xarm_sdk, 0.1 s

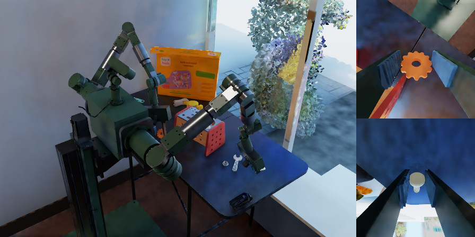R 529 -388 46, 37 -9 -92, 21 98 -1, 24. L 286 103 84, 0 -28 -96, -54 81 -24, 51. Camera -584 -1270 1287, 48 67 -56, 81 -59 0
right.set_servo_cartesian([529.1, -387.7, 46.4, -179.5, 22.5, 168.0])
right.set_gripper_position(240)
left.set_servo_cartesian([286.1, 103.2, 83.5, -166.2, -8.7, -148.1])
left.set_gripper_position(500)

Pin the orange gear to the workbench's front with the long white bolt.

right.set_servo_cartesian([529.2, -387.8, 46.4, -179.5, 22.5, 168.0])
right.set_gripper_position(0)
left.set_servo_cartesian([279.3, 102.0, 71.4, -166.6, -5.1, -154.5])
left.set_gripper_position(95)
